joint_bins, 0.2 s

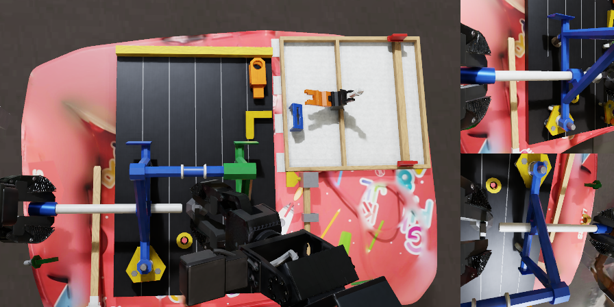R joints -3 -33 50 -126 40 44 48, 324 -6 107, 33 50 -80, 92 1 38, 24. L joints 4 44 -14 -108 -18 17 -75, 326 223 85, -1 -49 -87, -100 1 0, 21. Camera 301 7 858, 14 -8 -99, -1 -100 8

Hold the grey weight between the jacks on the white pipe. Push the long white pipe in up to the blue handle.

128 129 127 133 125 124 124 24 128 128 128 128 128 128 128 11
